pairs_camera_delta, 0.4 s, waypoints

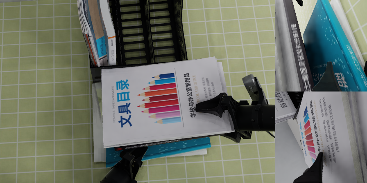R 166 62 979, -82 4 58, 48 60 64, 81. L 5 160 1028, 54 -51 67, -20 69 69, 55. Camera 1071, 0 -30 -96

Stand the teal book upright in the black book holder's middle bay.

R: position x=+2 y=+0 z=+6 rotation rx=-1.8 ry=+1.4 rz=+1.6 grip=-35 | L: position x=-1 y=-9 z=+3 rotation rx=+0.1 ry=+0.1 rz=-2.2 grip=-55
